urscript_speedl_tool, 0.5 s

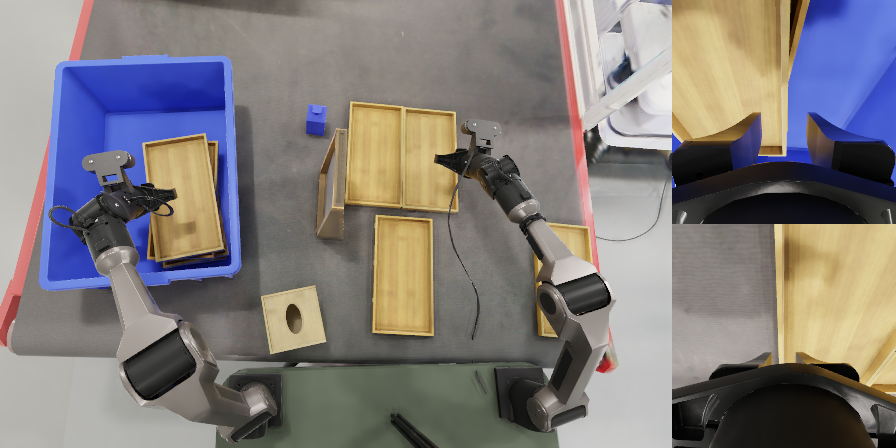R 382 886 408, 3 87 49, -100 1 5, 21. L -333 822 269, -9 88 46, -98 1 -22, 35. Camera 952, 8 96 25, 100 -8 0

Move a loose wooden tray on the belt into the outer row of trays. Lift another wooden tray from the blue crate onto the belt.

speedl(in_tool([0.112, 0.027, -0.066, 0.01, 0.03, -0.01]), a=5) # right
rq_move(177) # right
speedl(in_tool([0.000, 0.000, 0.000, 0.00, 0.00, 0.00]), a=5) # left
rq_move(149) # left
